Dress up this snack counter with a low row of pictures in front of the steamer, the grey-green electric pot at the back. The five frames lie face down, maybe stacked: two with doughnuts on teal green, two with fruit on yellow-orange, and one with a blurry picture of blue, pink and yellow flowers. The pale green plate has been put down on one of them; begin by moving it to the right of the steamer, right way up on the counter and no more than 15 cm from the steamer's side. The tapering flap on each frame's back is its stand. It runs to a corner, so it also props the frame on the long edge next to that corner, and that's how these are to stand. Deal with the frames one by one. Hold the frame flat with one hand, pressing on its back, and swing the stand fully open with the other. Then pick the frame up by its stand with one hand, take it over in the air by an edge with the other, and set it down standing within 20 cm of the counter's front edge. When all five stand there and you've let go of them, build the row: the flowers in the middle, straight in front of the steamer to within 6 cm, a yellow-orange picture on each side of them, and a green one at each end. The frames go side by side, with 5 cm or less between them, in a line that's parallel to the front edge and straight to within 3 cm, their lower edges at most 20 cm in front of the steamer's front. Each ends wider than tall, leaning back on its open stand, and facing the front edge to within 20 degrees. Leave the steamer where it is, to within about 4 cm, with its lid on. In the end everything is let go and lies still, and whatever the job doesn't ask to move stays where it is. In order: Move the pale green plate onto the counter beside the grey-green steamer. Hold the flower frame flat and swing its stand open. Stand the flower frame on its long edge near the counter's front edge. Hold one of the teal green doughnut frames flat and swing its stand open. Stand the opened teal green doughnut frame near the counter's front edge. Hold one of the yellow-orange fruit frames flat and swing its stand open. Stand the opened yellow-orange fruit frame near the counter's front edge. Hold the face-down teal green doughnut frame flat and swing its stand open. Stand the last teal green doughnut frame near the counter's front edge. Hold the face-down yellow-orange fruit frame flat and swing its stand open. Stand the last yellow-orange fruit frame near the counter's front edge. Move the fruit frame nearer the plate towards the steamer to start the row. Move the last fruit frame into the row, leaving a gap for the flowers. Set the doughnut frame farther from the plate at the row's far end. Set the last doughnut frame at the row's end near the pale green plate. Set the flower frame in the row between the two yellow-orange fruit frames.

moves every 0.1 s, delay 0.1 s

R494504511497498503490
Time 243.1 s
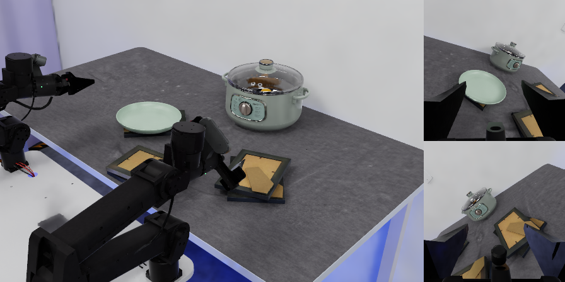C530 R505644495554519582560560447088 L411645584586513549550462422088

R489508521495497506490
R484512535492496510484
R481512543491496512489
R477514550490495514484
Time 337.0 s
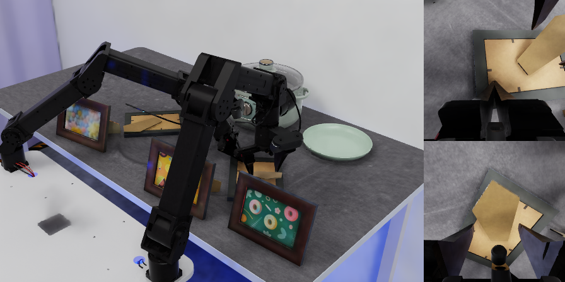C530 R529683523501600501408501460070 L518688548558578476480485403000

L496507503
L496507502
L496507502
L496507503
L496507503
L496507503
L496507503
L496507503
L496507503
L496507503
L496507503
L496507503
R501503497504500502500 L496507503
R502506495508501504500 L496507503
R503507495511501505500 L496507503
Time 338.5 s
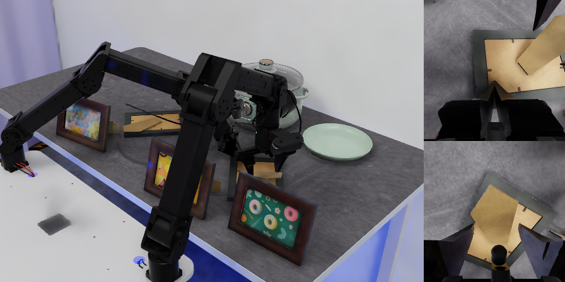C530 R529684522500600502408501461070 L518688548558578476480485403000

R503507498513500505500 L496507503
R502505500511499504500 L496507503
R502503502509499503500 L496507503
R501501504506499502500 L496507503
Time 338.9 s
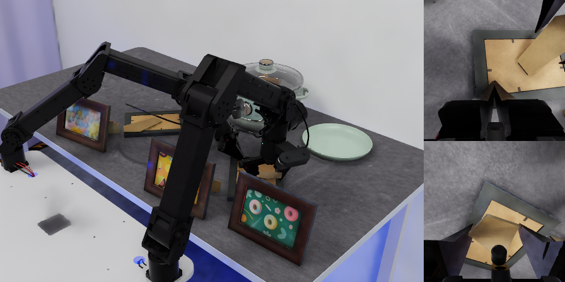C530 R531687519494599513407500462070 L518688548558578476480485403000

R500499504504499501500 L496507503
R499499503503499500460 L496507503
R499499502502500500460 L496507503
R499499503502500500460 L496507503
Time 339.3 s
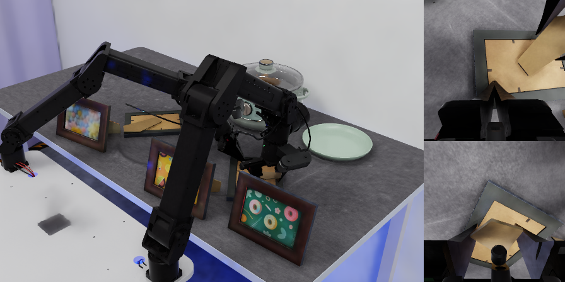C530 R531687519494598517408501462055 L518688548558578476480485403000

R498499502501500501460 L496507504
R498497503496500499460 L496507504
R498494502491500496460 L496507503
R498490503485500493490 L496507503
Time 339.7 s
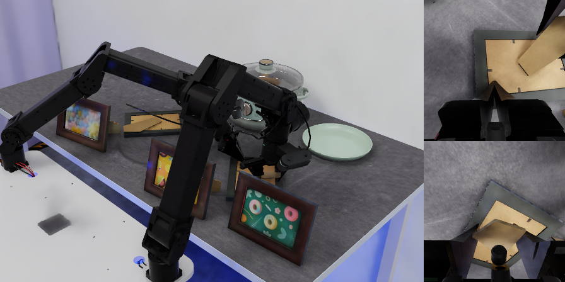C530 R531686519495599514408501461052 L518688548558578476480485403000

R497489504481501491490 L496507503
R496489504479501491490 L496507503
R496489504479501491490 L496507503
R496492503482501493490 L496507504501498502500
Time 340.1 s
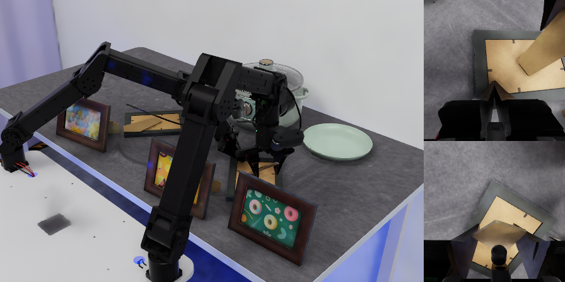C530 R531682521506599489408501460052 L518688548558578476480485403000

R496494502485501494490 L496507504501498502500
R497498501492501497490 L496507503501499503500
R497499502497501498490 L496507502501499503500
R498500503 L495508502501499503500
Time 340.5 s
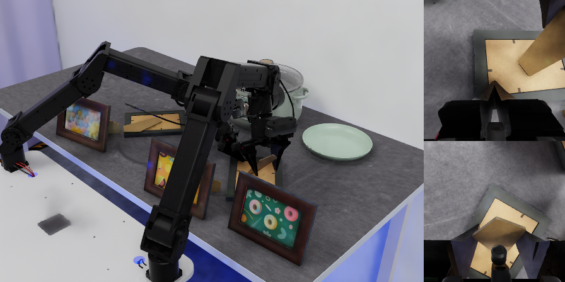C530 R530680521511596473408500461051 L518688548558578476480485403000

R498500503 L496508502501499503500
R498500503 L496507503501499503500
R498500503 L495508503501499503500
R498500503 L495508502501499503500
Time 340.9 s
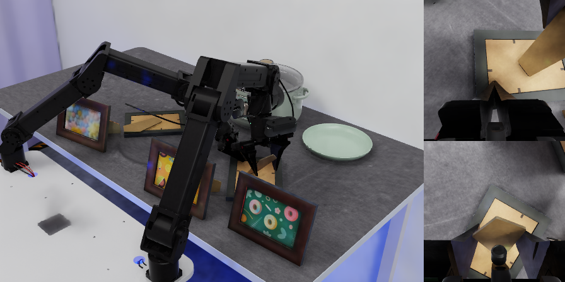C530 R530680521512595472408500461051 L518688548558578476480485403000

R498501503 L496508502501499503500
R499501503 L496508502501499503500
R499501503 L495508502501499503500
R499501502 L495508502501499503500
